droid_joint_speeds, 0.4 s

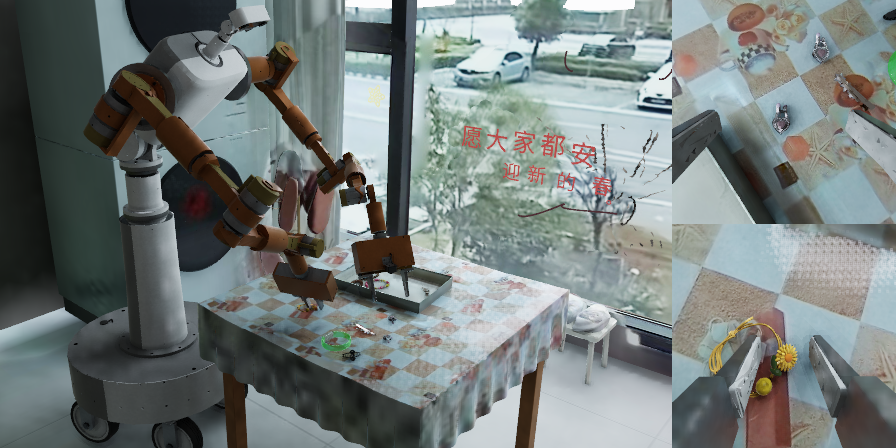R joints 10 59 -6 -89 58 34 -4, 352 -79 16, 2 53 -85, 100 -4 0, 30. L joints -6 90 -28 -60 -32 58 -18, 561 -58 71, 33 -41 -85, -79 -62 -1, 84. Camera 999 -1677 881, -32 88 -34, 94 34 0

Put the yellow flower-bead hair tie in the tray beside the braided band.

[-0.01, 0.00, 0.00, 0.01, -0.01, -0.01, 0.00, 0.76, 0.00, 0.00, 0.00, 0.00, 0.00, 0.00, 0.00, 0.00]
